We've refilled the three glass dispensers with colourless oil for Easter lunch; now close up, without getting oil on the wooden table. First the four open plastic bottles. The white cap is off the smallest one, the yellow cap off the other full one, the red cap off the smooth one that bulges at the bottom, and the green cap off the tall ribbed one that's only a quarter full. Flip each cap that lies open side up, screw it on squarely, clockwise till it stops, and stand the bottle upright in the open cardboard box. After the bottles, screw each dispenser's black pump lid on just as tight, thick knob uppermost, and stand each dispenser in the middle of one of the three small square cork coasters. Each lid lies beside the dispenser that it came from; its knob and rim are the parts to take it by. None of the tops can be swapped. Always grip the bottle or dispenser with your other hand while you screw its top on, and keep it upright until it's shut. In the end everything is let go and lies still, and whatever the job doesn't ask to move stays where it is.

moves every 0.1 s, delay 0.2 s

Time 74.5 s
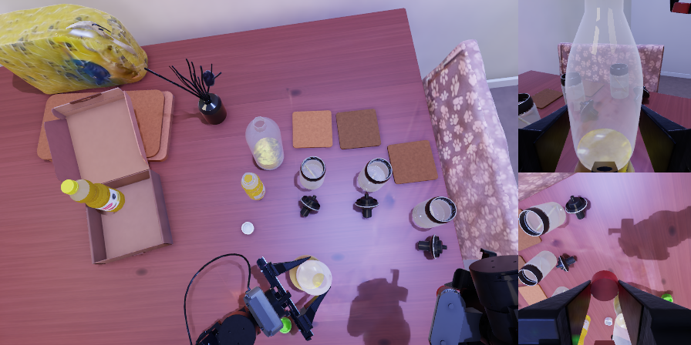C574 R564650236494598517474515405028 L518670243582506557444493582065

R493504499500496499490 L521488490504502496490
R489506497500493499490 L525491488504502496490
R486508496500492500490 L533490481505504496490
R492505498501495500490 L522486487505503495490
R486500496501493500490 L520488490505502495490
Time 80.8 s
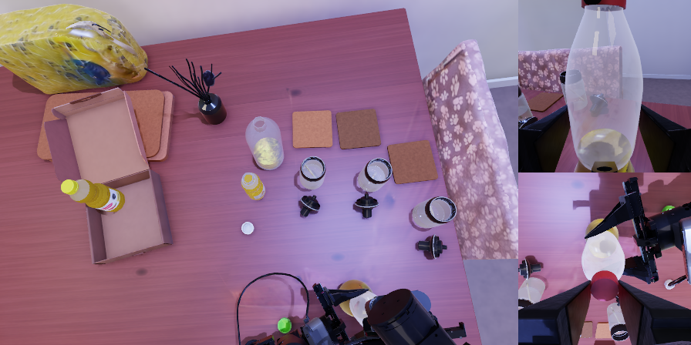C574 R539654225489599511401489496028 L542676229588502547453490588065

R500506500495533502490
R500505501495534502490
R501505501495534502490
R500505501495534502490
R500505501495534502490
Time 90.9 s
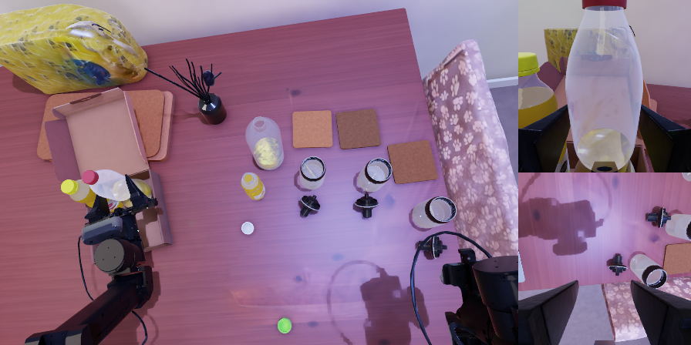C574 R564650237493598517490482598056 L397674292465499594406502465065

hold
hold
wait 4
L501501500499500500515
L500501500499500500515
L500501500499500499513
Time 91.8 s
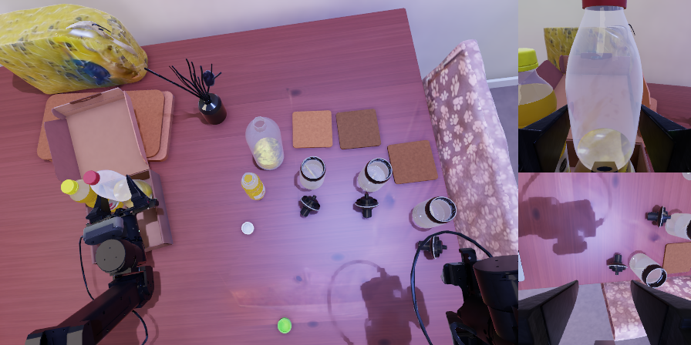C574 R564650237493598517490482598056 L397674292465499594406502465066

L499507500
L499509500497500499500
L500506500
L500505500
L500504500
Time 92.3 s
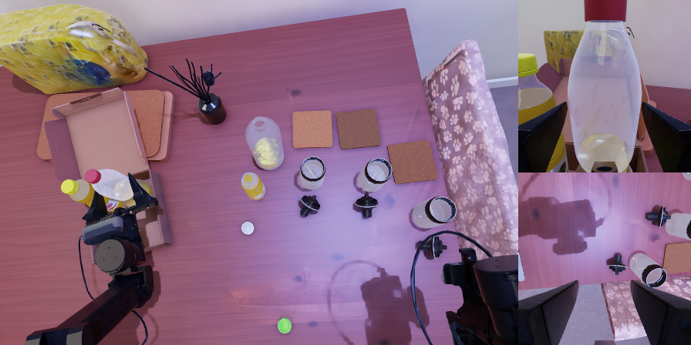C574 R564650237493598517490482598056 L397673292465498594406502465078

L500503500
L502502494
L504501488
L509498477
L512495469
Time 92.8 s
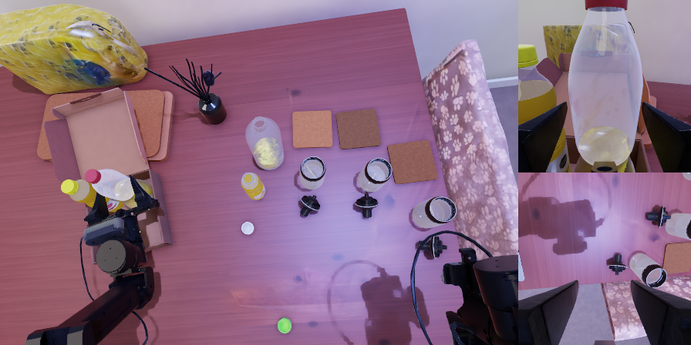C574 R564650237493598517490482598056 L398676290465501594406502465078

L508495479
L511496482499501498500
L517500479495502495500
L526506480490505491500
L530512486486506489500
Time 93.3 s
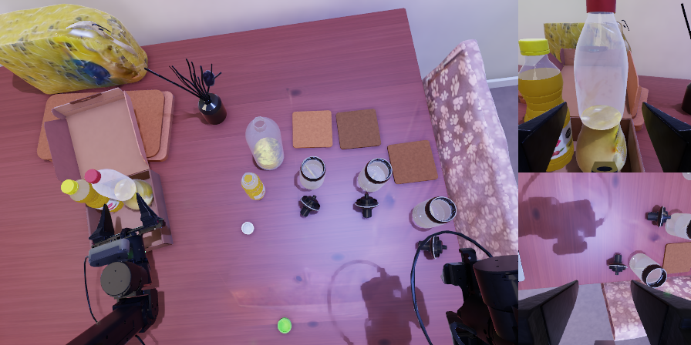C574 R564650237493598517490482598056 L405675279468503595405503468078

L533517491483506488500
L534520492481506487500
L534520493481505488500
L535519494481505489500
L535518495480504490500
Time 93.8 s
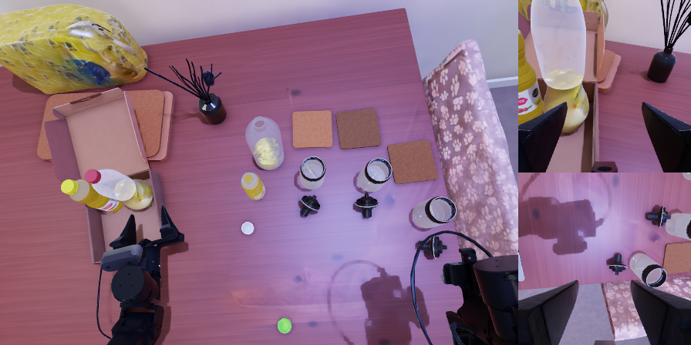C574 R564650237493598517490482598056 L419681275480529594404513476078

L534516495480503491500
L533516494479502492500
L533516494479501493500
L533516493478500494500
L533515492478500495500
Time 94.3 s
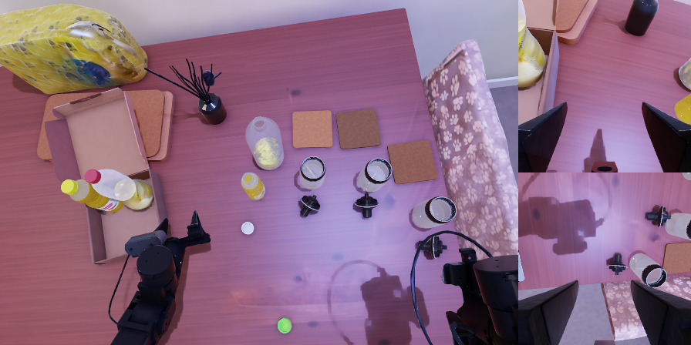C574 R564650237493598517490482598056 L436689273494559581405521478078

L533513491477499497500
L533513490477499499500
L534514489478498501500
L532514489479498502500
L521510492486498502500
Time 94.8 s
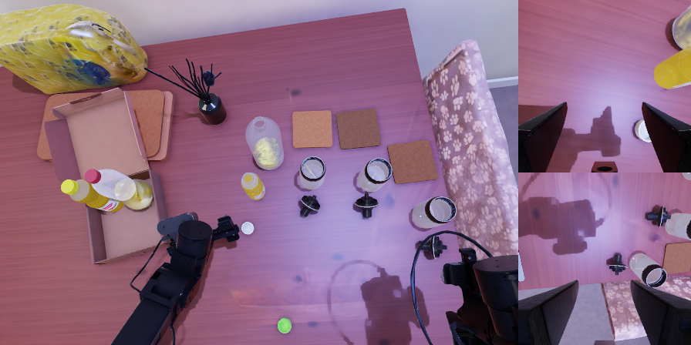C574 R564650237493598517490482598056 L455696270499585552406516471078

L517507494489497502500
L517507497490497503500
L518507497491498503500
L512506497493499503500
L509504498495499503500
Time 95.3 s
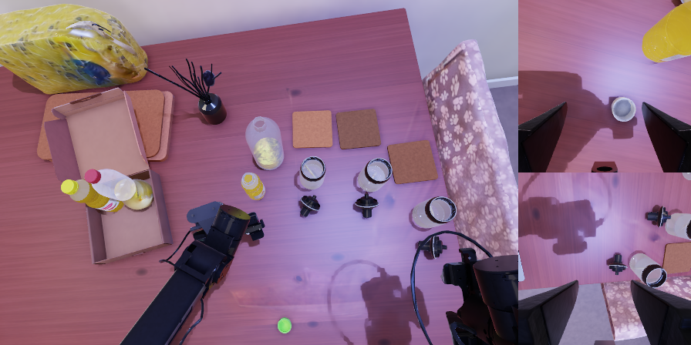C574 R564650237493598517490482598056 L465701268496594535406508466078

L506502499497499502500
L505501499497499502500
L505501500497499502500
L507502500497500502500
L507503499497500502500
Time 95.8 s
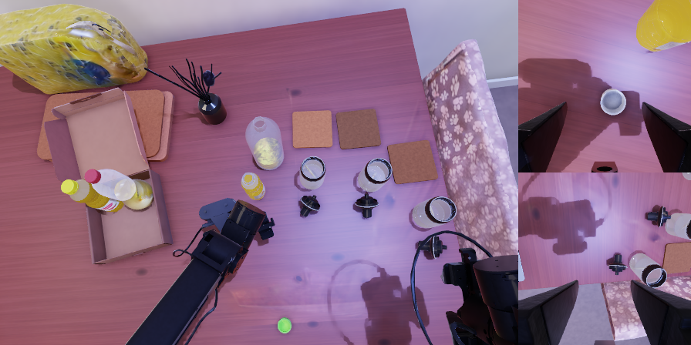C574 R564650237493598517490482598056 L469703267493596527407503465078

L506503499497500502500
L503501499
hold
hold
hold
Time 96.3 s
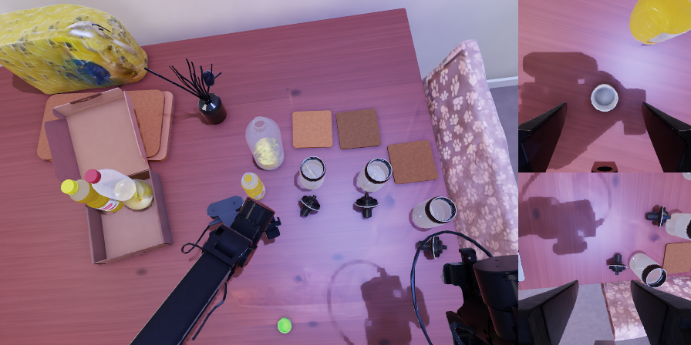C574 R564650237493598517490482598056 L472704266492597523406500465078

hold
hold
hold
hold
L499504502
L499507503
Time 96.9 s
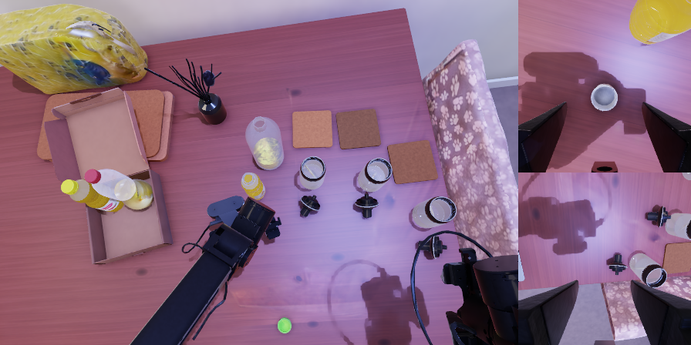C574 R564650237493598517490482598056 L472704266491597523406500465078

L499509503
L499509503
L499509503
L499509503
L498506502
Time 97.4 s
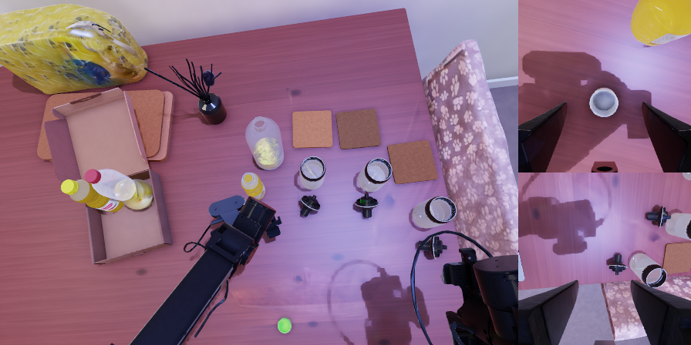C574 R564650237493598517490482598056 L472707267491597523407500464078

L498505502
L498506502
L499505502
L499503501
hold
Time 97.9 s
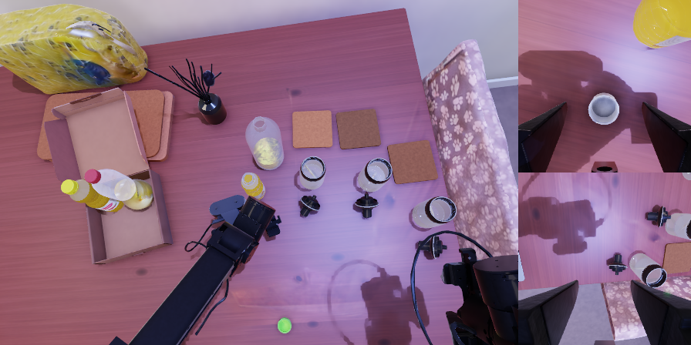C574 R564650237493598517490482598056 L471709268491597523407500464078

hold
L499501501501500500460
L499501501501500500460
L499500500500500500460
L500499500500500500460
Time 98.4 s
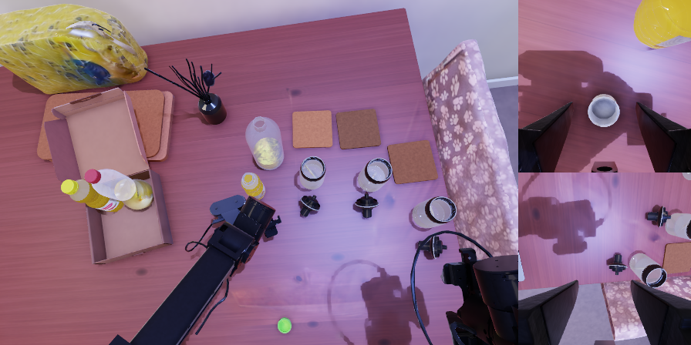C574 R564650237493598517490482598056 L471710268491597524407500464046

L500499500500500500467
L500499500500500500471
L500499500500500500471
L500499500500500500471
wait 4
R497501500502499500500 L500498500
R495502500504497500500 L500496500
R490505501510492501500 L500492500
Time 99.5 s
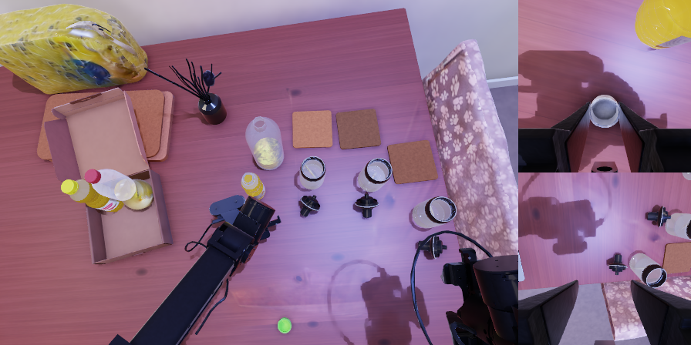C574 R564650237493598517490482598056 L471710268491597523407500464030

R487506502514488502500 L500489500
R483506504517485502500 L502488497500500496490
R482506505517484502500 L504488493500500492490
R481506505518484502500 L507489488499500485490
R482505505518484503500 L510490486499500480490
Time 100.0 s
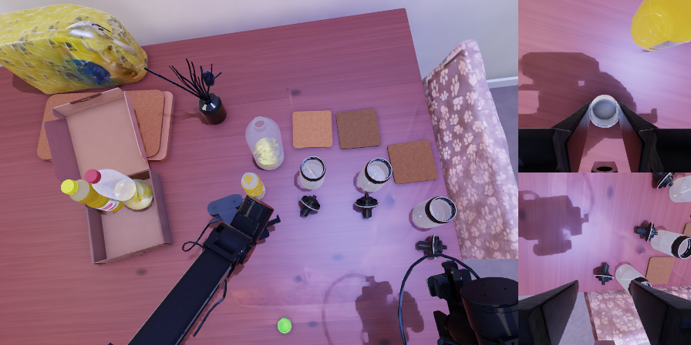C574 R559653236488594531475467591056 L471706268493597524407502464030

R481504505518484503500 L512491487499501479490
R480504505518483503500 L512492489500501481490
R479504504518483503500 L511492489500501483490
R479503504519483503500 L510491490500500483490
R479502504519483504500 L510491490500500483490
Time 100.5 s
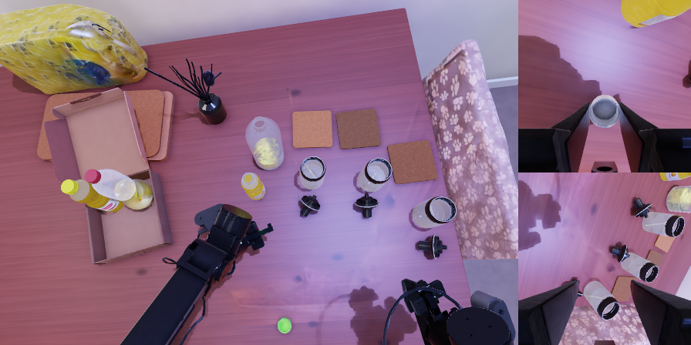C574 R551658236474583550455444569056 L475701261521595523411528464030

R479502504519483504500 L511491490499500483490
R478501504519483504500 L511491490499500483490
R478501503519482503500 L511491490500500483490
R478500503519482503500 L510490490500500482490
R478500502519482503500 L510490490500501482490
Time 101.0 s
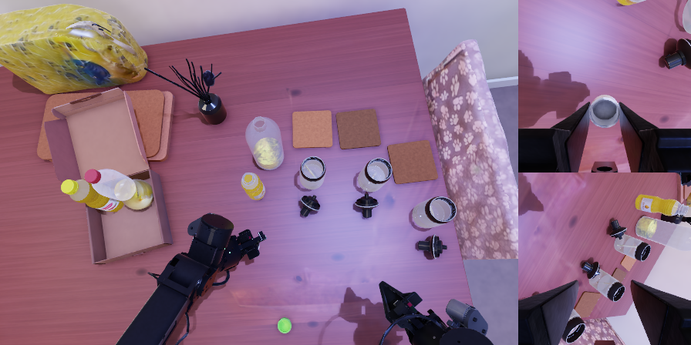C574 R543662237458569560444429543056 L478698257541588523419546463030

R478499502519483504500 L510489491500501483490
R478499502520483504500 L511489490500501483490
R478499501520482504500 L511488490500501483490
R479498500520482504500 L511488490500501482490
R479497500520482504500 L510488490501500482490
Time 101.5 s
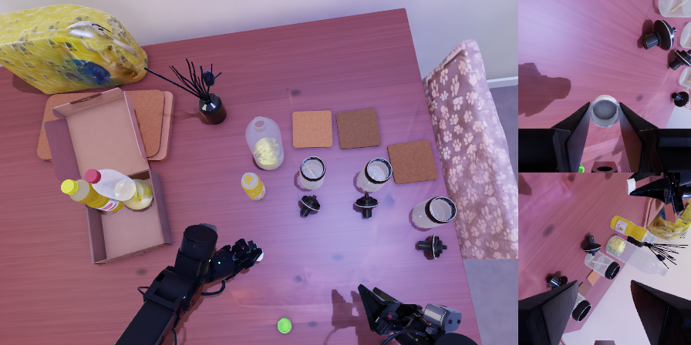C574 R535667237441552562440420510056 L481694252561576523433564463030

R479498500521482504500 L510488490501500482490
R479498500521482504500 L510486490501501482490
R479498499521482504500 L510486490500501482490
R479497499521482504500 L509486490500501482490
R480497498521482504500 L509486490501501483490
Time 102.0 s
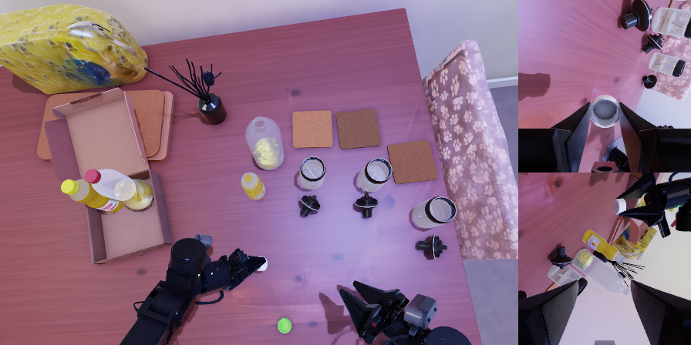C574 R527671237424534555446420475056 L485691246578559523452579462030

R480497498521482504500 L509485489501502482490
R480498497521482504500 L509485489501502482490
R481499496521482504500 L509485489501502482490
R482499495521482504500 L508484489501501483490
R482499495522482504500 L508485488501502483490
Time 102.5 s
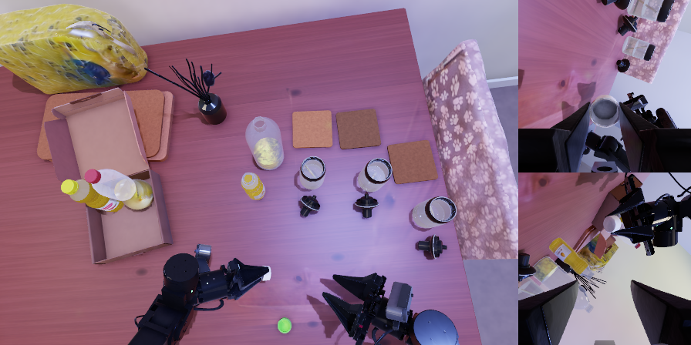C574 R517675237409518538461429441056 L488687241590536524475589462030

R482499495521483504500 L508485488501502483490
R482498495521483505500 L509486489501502485490
R482500494521482504500 L509486490502502487490
R482501493520483504500 L508489492502502491490
R483501493519484503500 L508493494501502495490
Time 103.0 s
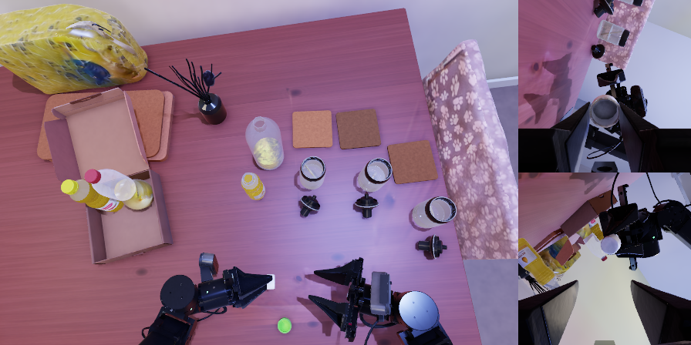C574 R509679236402506518482447417056 L492682237596515524495592461030

R482500494514488503500 L508496496501501497490
R482499495509492502500 L507498497
R486499495505495501500 L505498498
R489499497503498501500 L504498498
R490500498 L504498498
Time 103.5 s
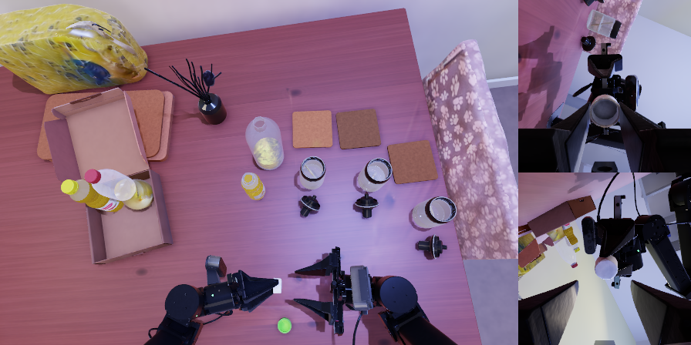C574 R502679235400501503497461408056 L495681236597511523499592462030

R491499498 L503498497
R492498498 L503499497
R493500498 L503499497
R493501498 L503499497
R492500498 L502499497
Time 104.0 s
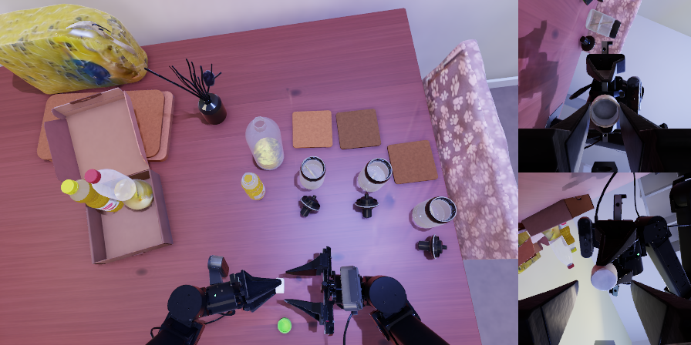C574 R497679235400500503497462407056 L496681236597510523499592462030

R495500498 L502499497
R498500498 L501498498
R500501498 L501498498
R500500498 L500499497
R500500497 L500499497
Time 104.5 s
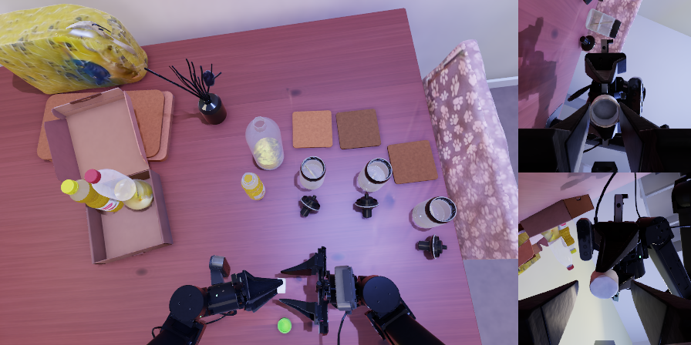C574 R495679235400500503497462408056 L497681236597510523499593462030

R500500497 L500500498
R500500498
R500500498
hold
hold
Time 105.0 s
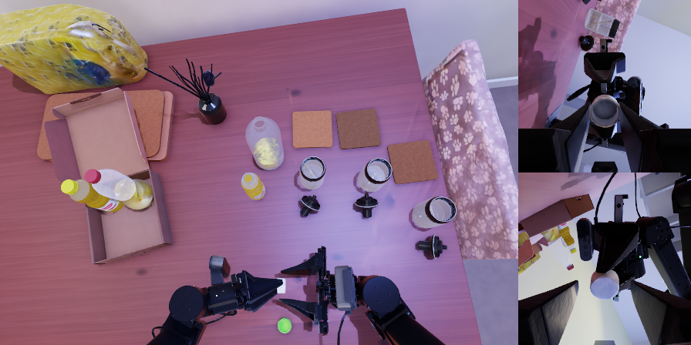C574 R495679235400500503497462407056 L497681236597510523500593463030

hold
hold
R500500499500500500460
R500500500500500500460
R500500500500500500460
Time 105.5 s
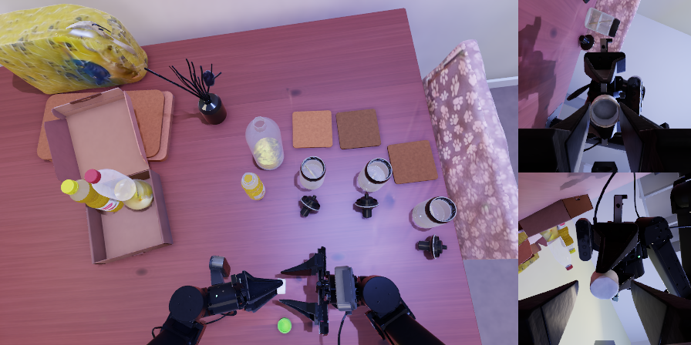C574 R495679235400500502498462407043 L497681236597510523499593463030

R500500500500499500472
R500500500500499500472
R499500499500499500472
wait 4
L500500500500500500540
L500500500500500500540
L500500500500500500538
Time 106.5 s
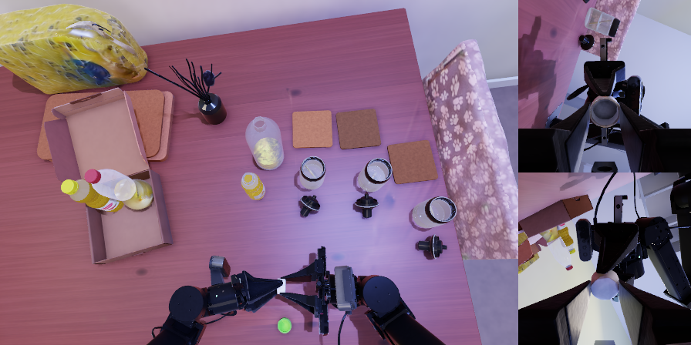C574 R495679235400500502499463407029 L497681236597510523500593463035

R500500502 L500500500500500500518
R501500502 L498500500
R501500502 L496500500
R502500502 L491500500
R504500502 L487499500
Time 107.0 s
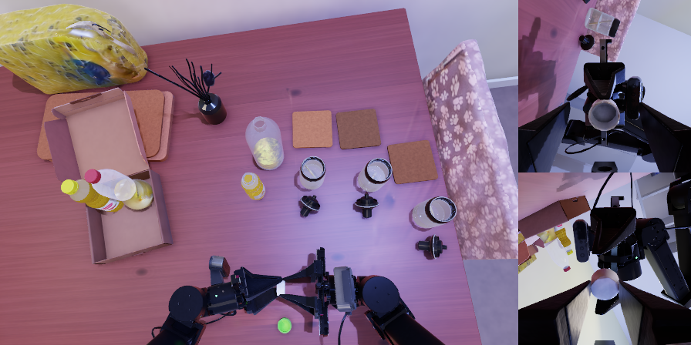C574 R495679234400500500500463407029 L496681236597510523500593463072

R508500501 L487499502504500503500
R511500499 L488500505507499506500
R514497500501503497490 L491502510511497510500
R515495502501505495490 L493503514515496513500
R516495506502509489490 L493504518517495514500
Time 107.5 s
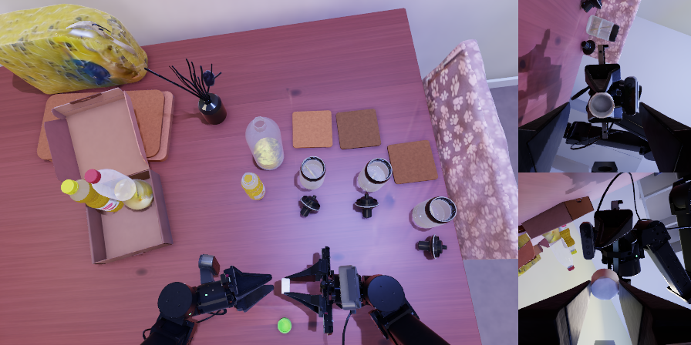C574 R498680235400501502497462408029 L491680238596513525496594467072

R516497510501512485490 L492505519518495515500
R516499511502512481490 L492504519518495515500
R517501511501511479490 L492503518518495515500
R517501509502508478490 L492503519518494515500
R517501508502507478490 L492502519519494516500
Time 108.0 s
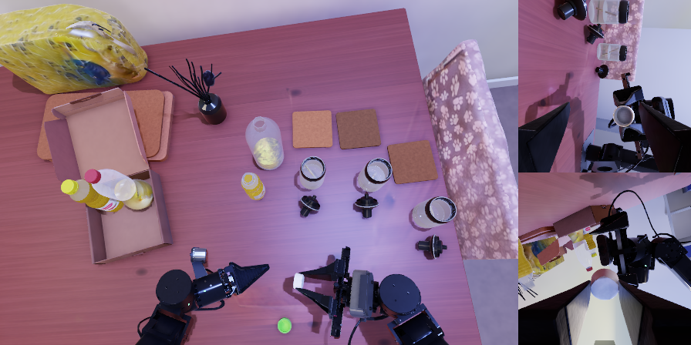C574 R505676239404520517477468408029 L488682245590525536477597489072

R517500507502505477490 L492501520519495516500
R516499507502503477490 L493501519519495515500
R516499506501501477490 L493501519519495515500
R516499505501500477490 L493500519518495515500
R516499505501498477490 L492499521519495515500
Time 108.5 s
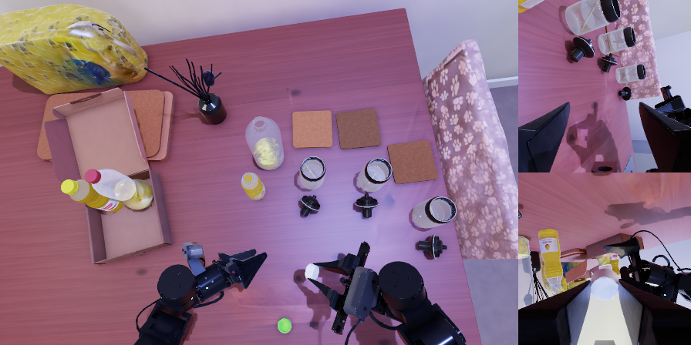C574 R512674243418550527460483410029 L484683253579534551455589511072

R515500504500496477490 L492500520518494515500
R515499503499495478490 L492500520519494515500
R515499503499494478490 L492498521519495515500
R515499503499493478490 L492497521519495515500
R515499503498492478490 L493497520519495515500
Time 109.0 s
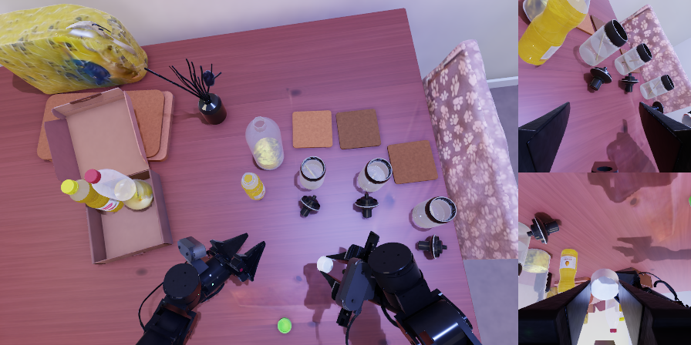C574 R518673247439575525461499408029 L480684261567536565435571528072

R514498502497491479490 L493497520520494515500
R514498502496490480490 L492497520520494515500
R514498501495489480490 L492496520519494515500
R514498501495489480490 L492497519519495515500
R514498500495489481490 L493496519518495515500
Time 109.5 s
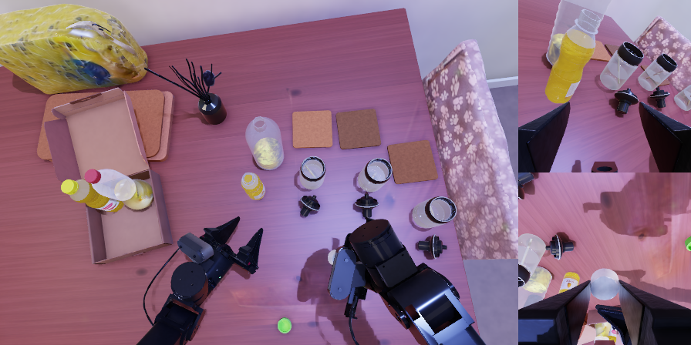C574 R524671250464592516475507403029 L477685270554530579419545538072

R513498499494489484490 L493495517517495513500
R510499498495492488490 L495495513513496510500
R508499498495493490490 L496496510511497508500
R507498498496494492490 L497496509510497507500
R506499498496494492490 L496497509509497507500
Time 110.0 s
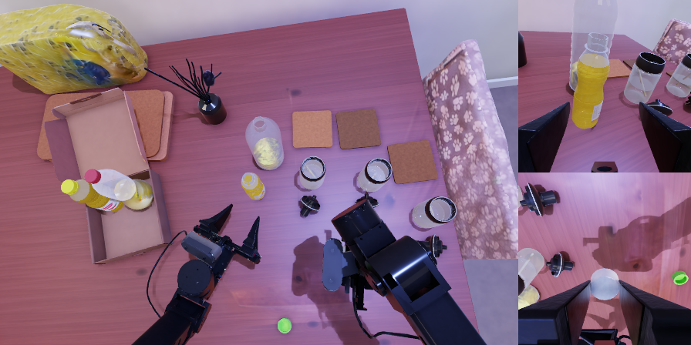C574 R529670252487599507492506400029 L474685277543521588410519540072

R506499498496494492490 L496497509509497507500
R504500498496496495490 L498497506506498504500
R504500498496497496490 L498498506505498504500
R504499498497497496490 L497498506506498504500
R504499498497498497490 L498499504504499503500
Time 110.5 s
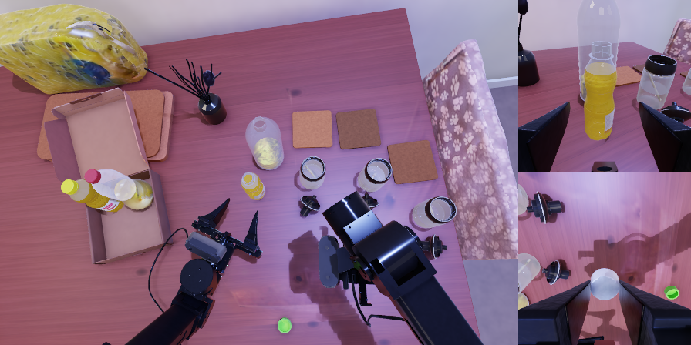C574 R530669253497600502501502400029 L473684280539515591408505538072

R502500497498499498490 L498498502
R501500497 L499498502
R501500497 L499498501
R500500497
R500500498
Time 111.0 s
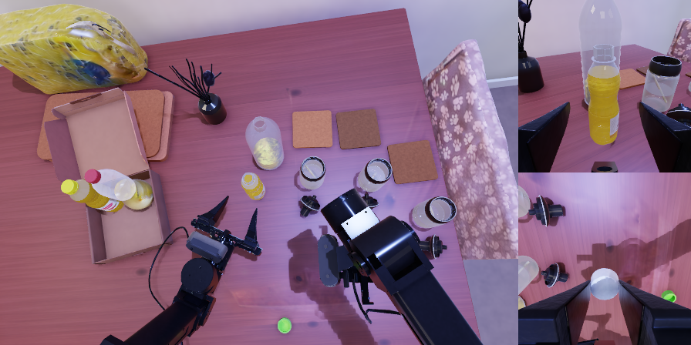C574 R531669253500600501503501400029 L472684281538513592407502538072

hold
hold
hold
L502500506
L504501511
L507504518
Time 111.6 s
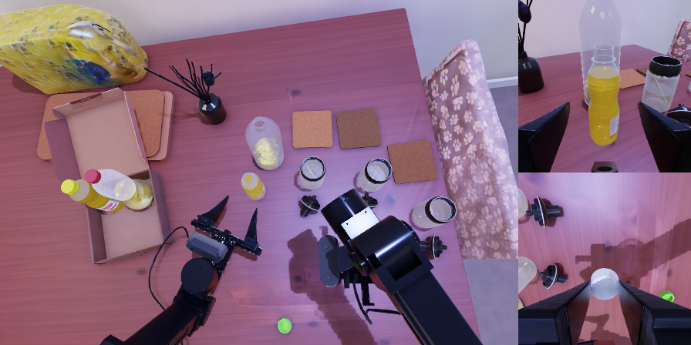C574 R532669253500600500503500400029 L472684281538512592407502538072

L509506521
L508507519
L506507515
L505506512
L504505510
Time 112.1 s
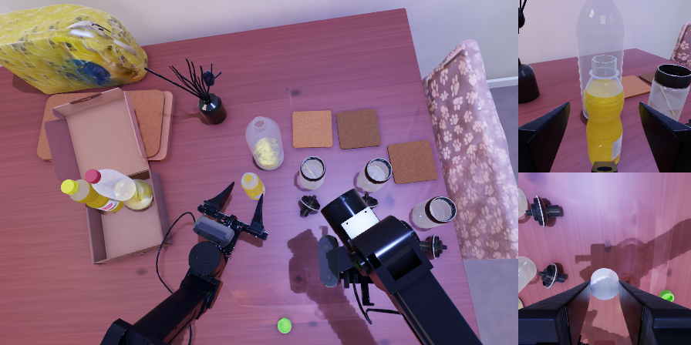C574 R532669253500600500503500400029 L476684290538511592407502538072

L504506509
L503506508
L503506506
L503505506
L503505506
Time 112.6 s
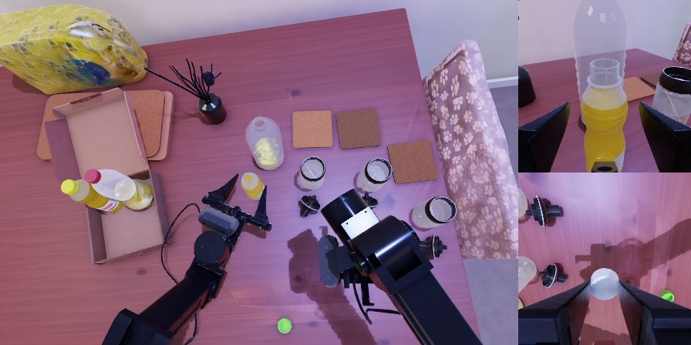C574 R532669253500600500503500400029 L478684294538511592407502538072

L502505505
L501505502
L501505501
L500505500
L500505500
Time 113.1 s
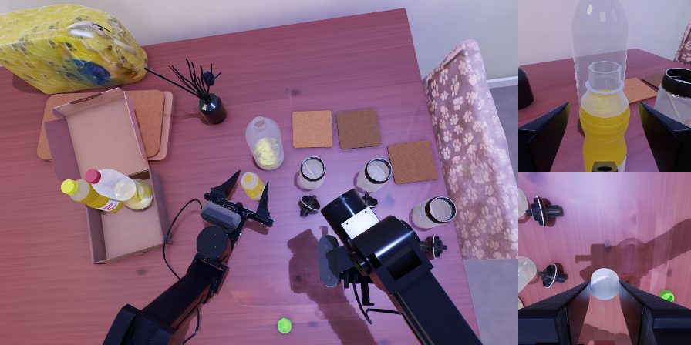C574 R532669253500600500503500400029 L478685297538511592407502538072

L500504500
L500504500
L500504500
L500502500
hold
hold
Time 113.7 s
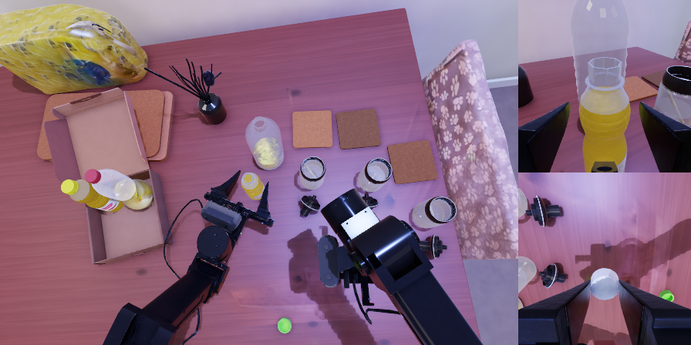C574 R532669253500600500503500400029 L478686297538512592407502538072

hold
hold
L500500500500500500460
L500500500500500500460
L500500500500500500460
L500500500500500500460
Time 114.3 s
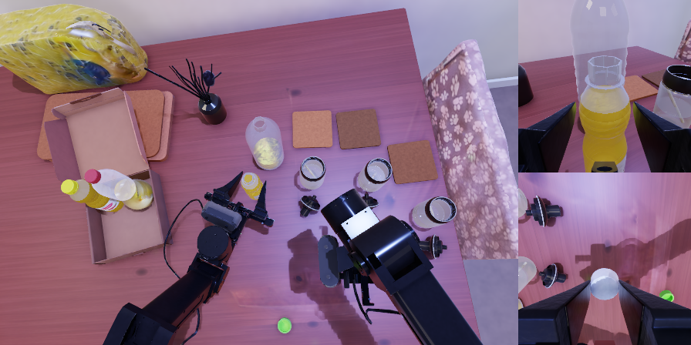C574 R532669253500600500503500400029 L478686297538513592407501538042

L500500500500499500460
L500500500500500500460
hold
hold
hold
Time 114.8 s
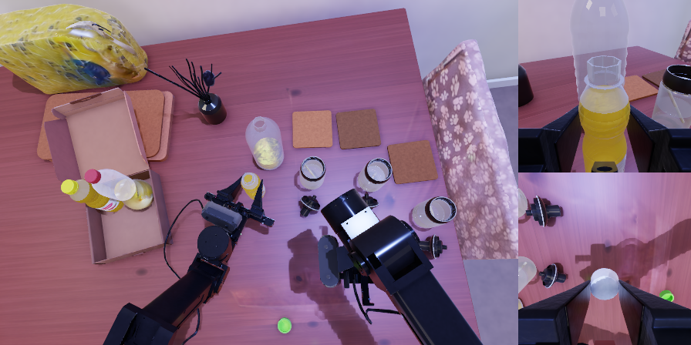C574 R532669253500600500503500400029 L478686297537513592407501537041

hold
L500498500
L500496500
L500492500
L501487499
L508482490502502499490
L515477481503504499490
L521478472503507498490
